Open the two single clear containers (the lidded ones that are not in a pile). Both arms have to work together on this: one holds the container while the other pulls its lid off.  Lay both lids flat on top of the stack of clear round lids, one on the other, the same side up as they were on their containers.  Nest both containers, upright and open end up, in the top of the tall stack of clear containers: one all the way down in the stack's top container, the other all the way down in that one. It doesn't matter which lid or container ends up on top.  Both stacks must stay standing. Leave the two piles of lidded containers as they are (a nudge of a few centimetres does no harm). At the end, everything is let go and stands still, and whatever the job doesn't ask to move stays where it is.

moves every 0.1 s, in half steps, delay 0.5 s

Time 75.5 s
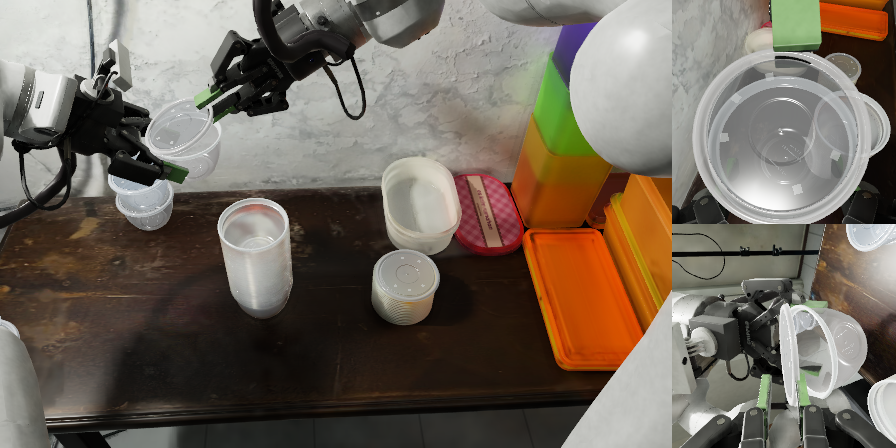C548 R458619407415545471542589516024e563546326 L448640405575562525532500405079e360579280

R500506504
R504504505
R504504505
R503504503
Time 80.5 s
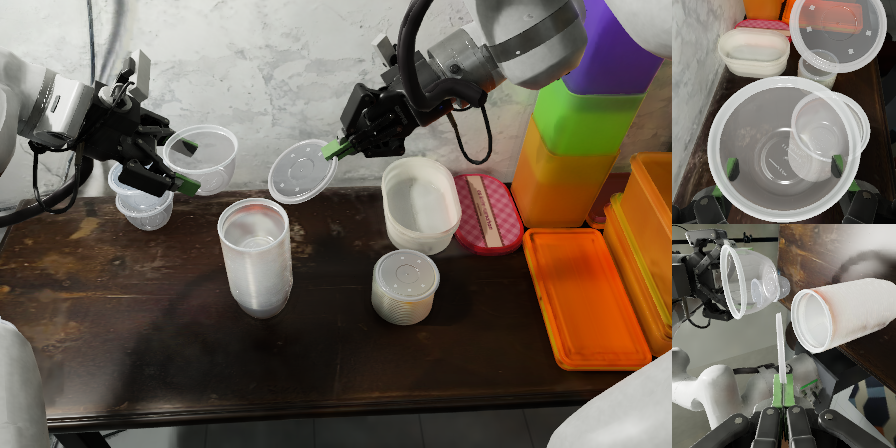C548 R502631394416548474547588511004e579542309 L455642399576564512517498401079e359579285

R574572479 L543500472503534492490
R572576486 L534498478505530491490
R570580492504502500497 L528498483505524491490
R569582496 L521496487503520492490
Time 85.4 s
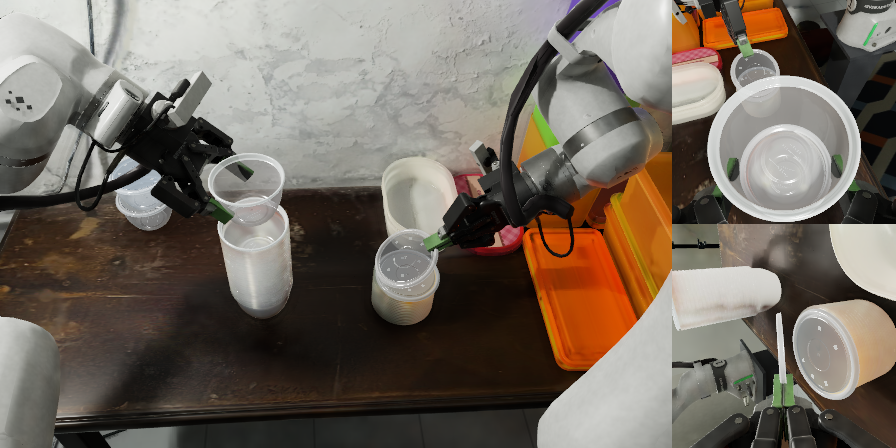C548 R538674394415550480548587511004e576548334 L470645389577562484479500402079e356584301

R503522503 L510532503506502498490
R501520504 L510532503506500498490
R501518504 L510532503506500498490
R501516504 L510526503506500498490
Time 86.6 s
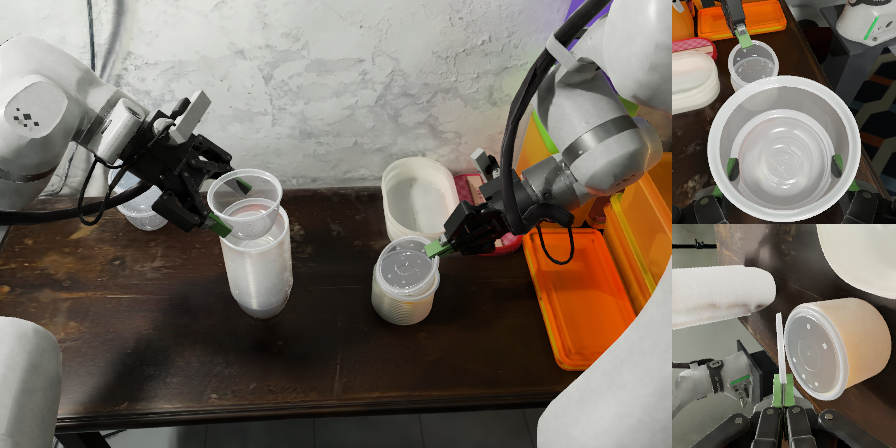C548 R539678393415550480548587511004e575549336 L468651389577561483480497402079e356585303

R499496496
R499496496
R499496496
R499496496
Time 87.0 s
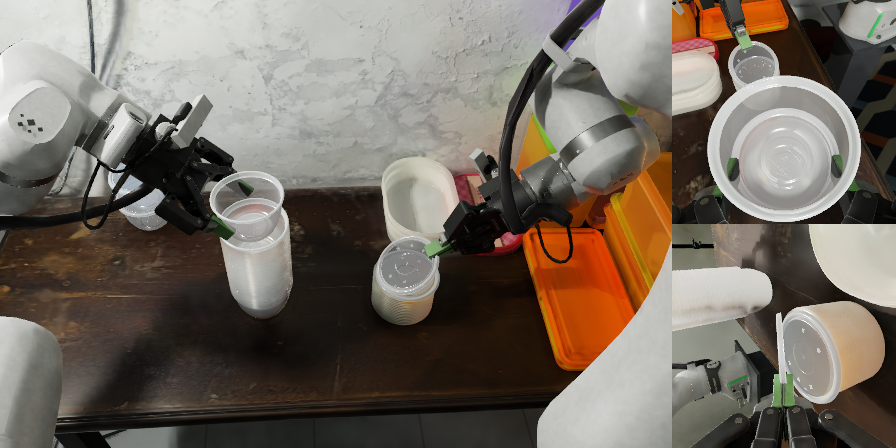C548 R539679394416550480549587512004e575550338 L469653390577561484480500402079e356585303

R499496496
R499496496
R501496497
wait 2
R501498497499500498540 L498498501500500500514
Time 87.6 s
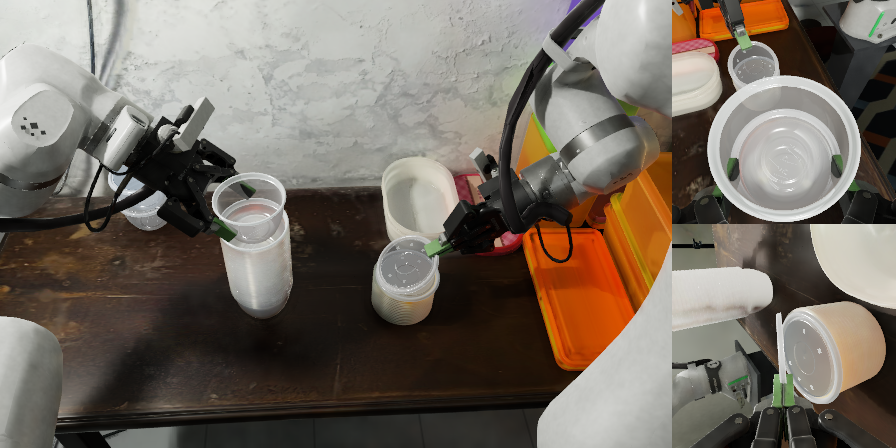C548 R539678394416550480548587512004e575550338 L470654390577561484480500402079e356585303

R501498497499500498540 L498498501500500500512
R501498497499500498540 L498498501500500500512
R501498497499500498540 L498498501500500500505
R501498497499500498540
R501498497499500498540
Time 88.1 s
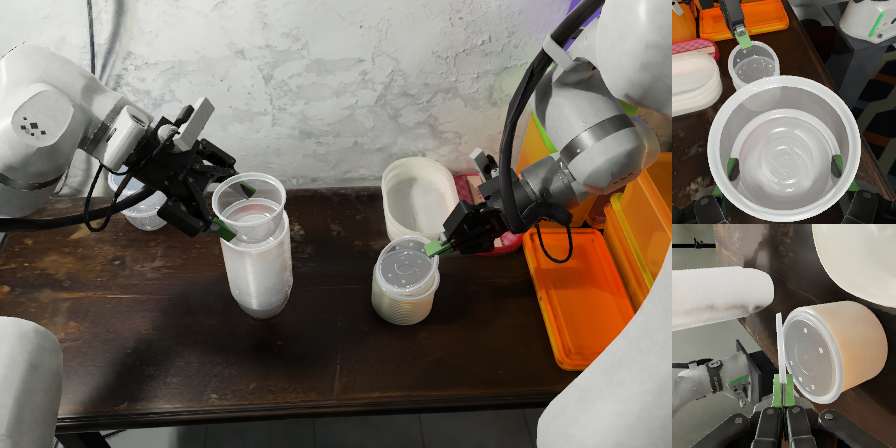C548 R539678394415549480548587511007e575550338 L470654390577561484480500402079e356585303

R501498497499500498540
R501498497499500498536
R501500497499500498527
R501500497500500500517
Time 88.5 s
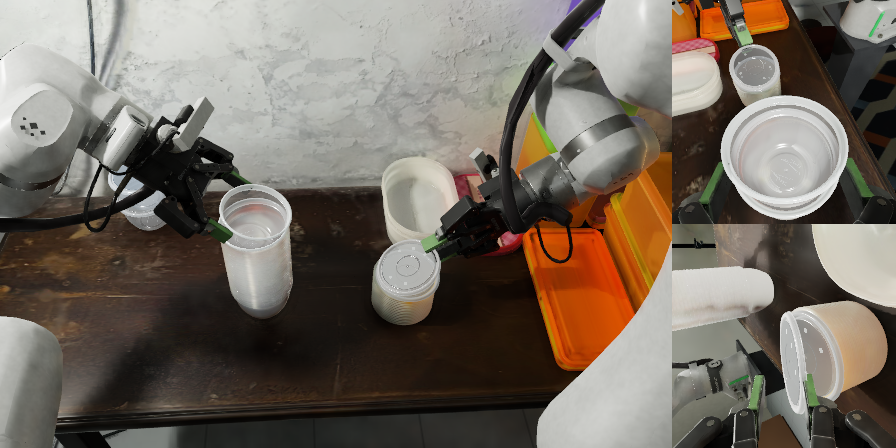C548 R539678394415549480548587511045e575550337 L469654390577561484480500402091e356585303

R500502500500500500508
hold
hold
hold
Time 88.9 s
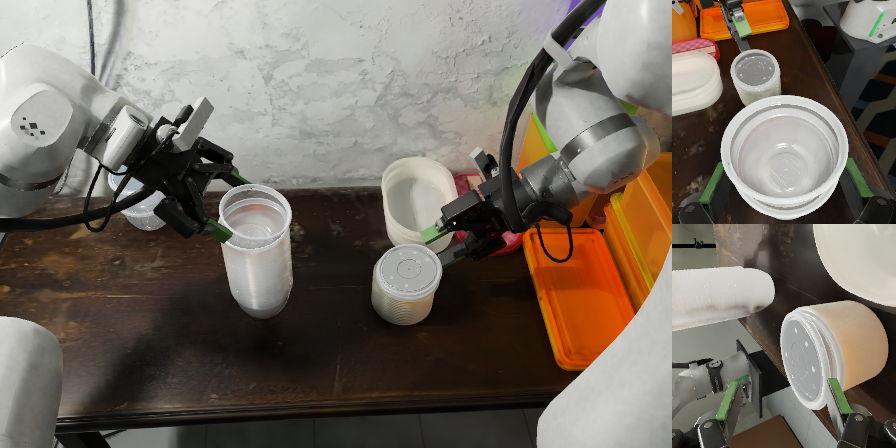C548 R539678394416550480548587511083e575550337 L469654390577561484480500402091e356585303

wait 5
L497500499
L487498501
L477498503
L462490507
R503502501 L452484508
R505496502 L442464510
R510490503 L436446513
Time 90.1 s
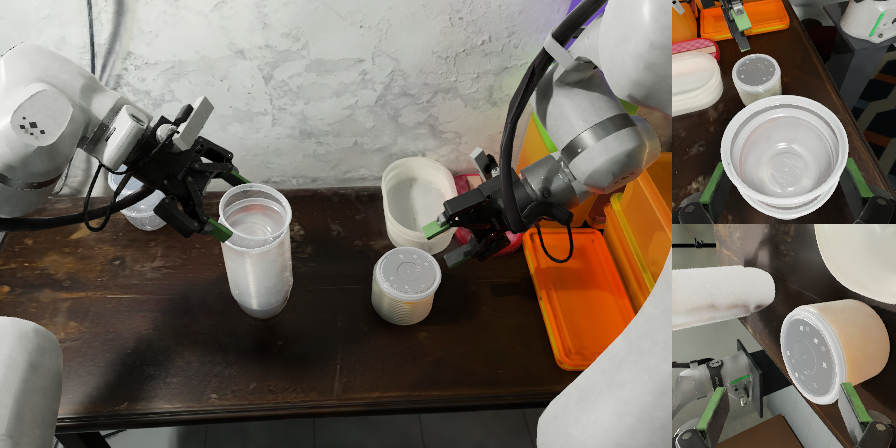C548 R539678394415549480548587511091e575549337 L469653390577561484480500402091e356585302

R515468505 L446442511
R517446506 L458444508
R515428505 L482462503
R510420503 L497476499498502494500
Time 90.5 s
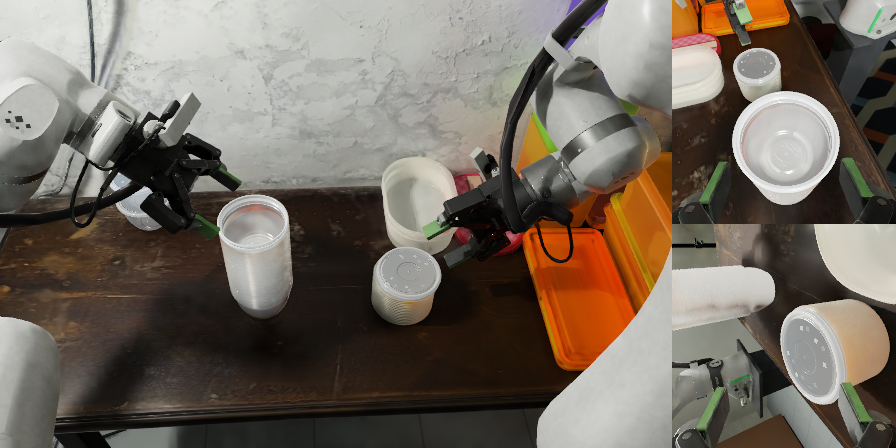C548 R539678394415549480548587511091e575549337 L463652391577562484480500402091e355585300

R504422499 L509486496496502495500
R502432495 L511488496496502495500
R501442491 L511490496496502495500
R500458489 L511490496496502495500
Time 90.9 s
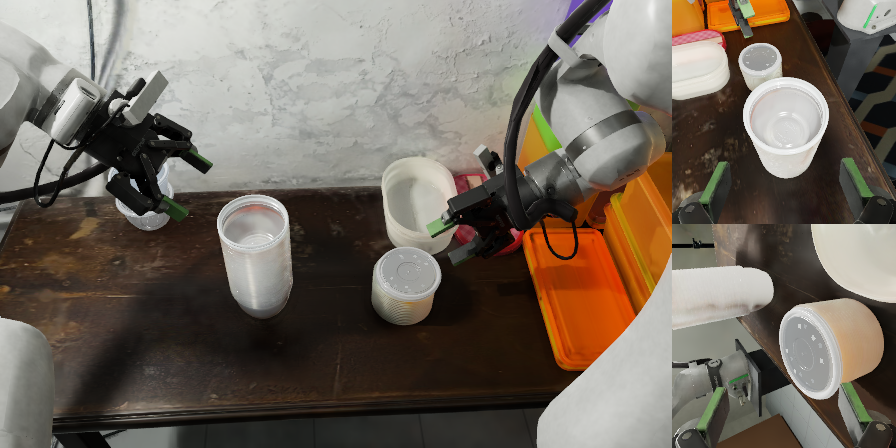C548 R541675395416551480550586512091e576548334 L454645393576564486481501402091e355585295

R499464487 L510490498498500494500
R499468487 L509492501
R499466487 L505496502
R499464487 L503498501
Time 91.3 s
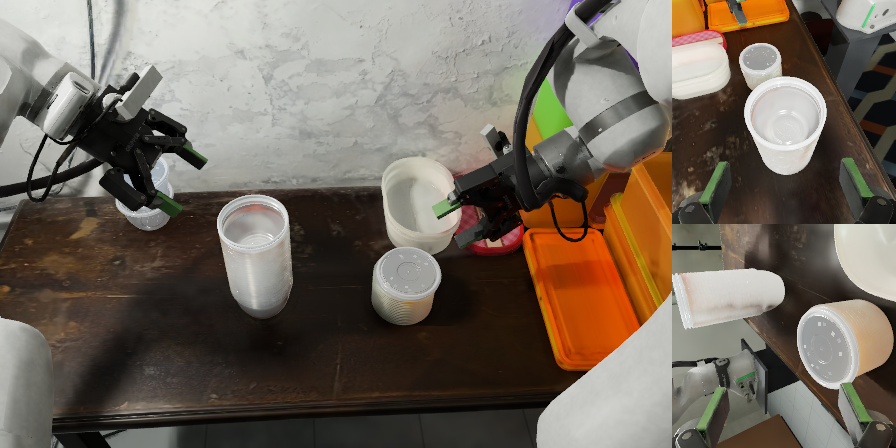C548 R542667396416551481550586512091e578546329 L453644393576564485480501402091e355585295

R499462487
R499468487
R499474487
R499480487
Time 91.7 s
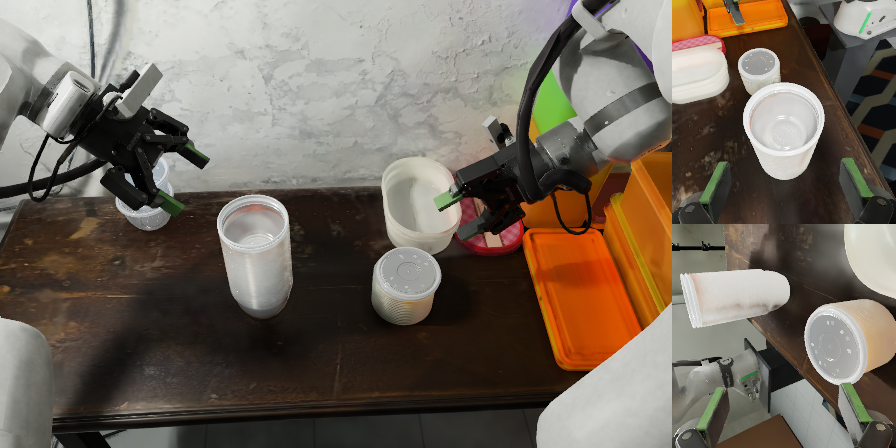C548 R542664396416551481550586512091e579545326 L455643392577562484480500402091e355586295

R500482485
R499486487
R501490491
R500494496
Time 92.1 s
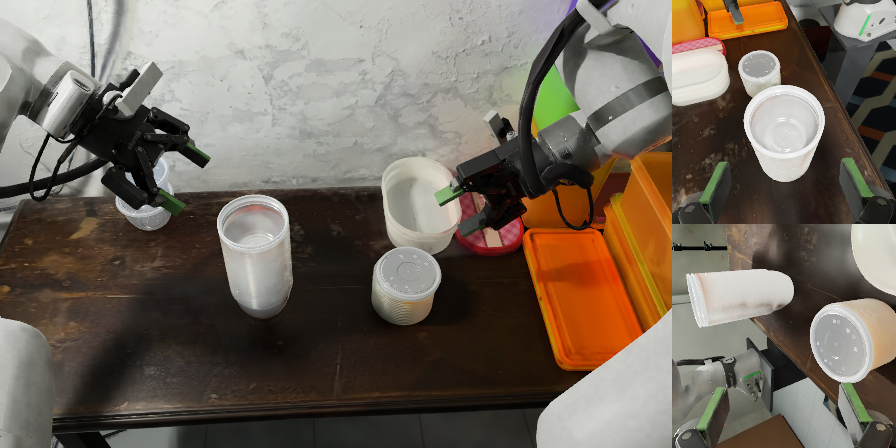C548 R542661396416551481550586512091e580545324 L455643393577561484480500402091e355586295

hold
hold
hold
hold
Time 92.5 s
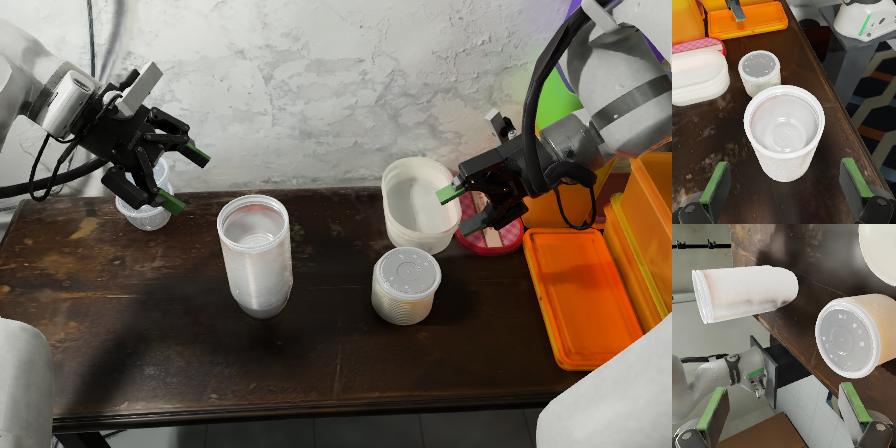C548 R542659395416550480548587511091e580544323 L455643393577561484480500402091e355586295

hold
hold
hold
hold
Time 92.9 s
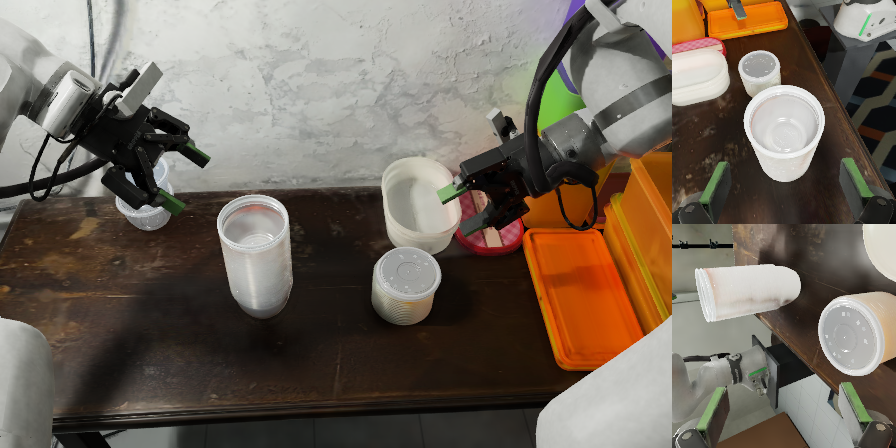C548 R542659394415549480548587511091e581544322 L455643393577561484480500402091e355586295

hold
hold
hold
hold
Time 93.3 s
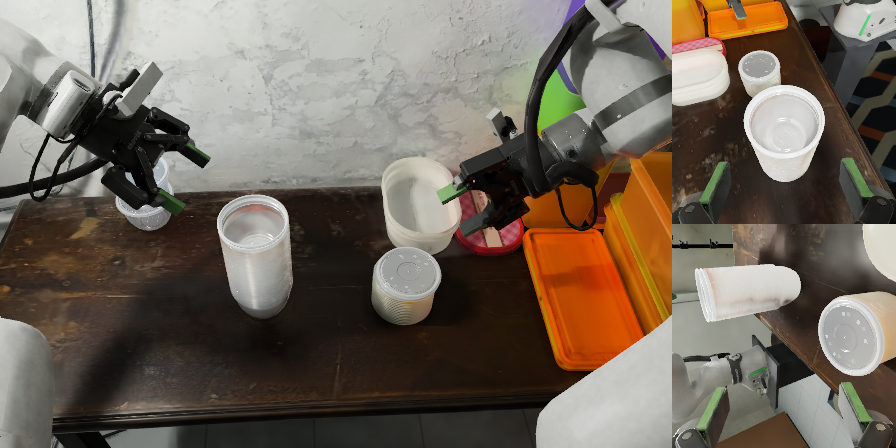C548 R542659394415549480548587511091e581544322 L455643393577561484480500402091e355586295

hold
hold
hold
hold
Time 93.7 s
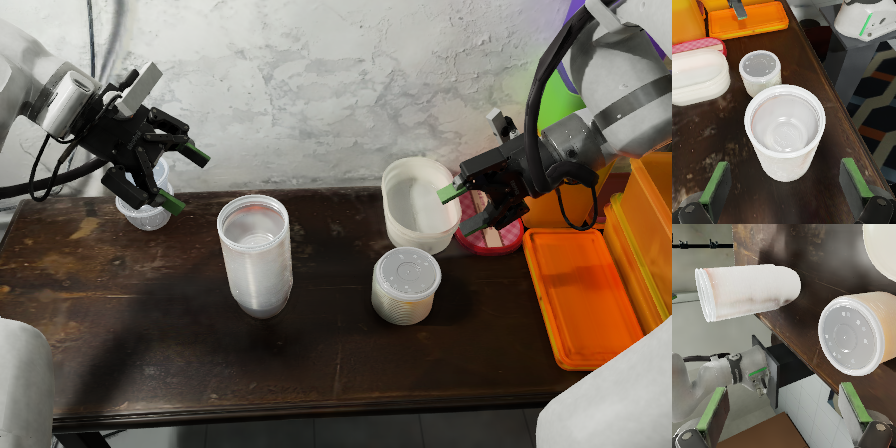C548 R542659394415549480548587511091e581544322 L455643393577561484480500402091e355586295

done
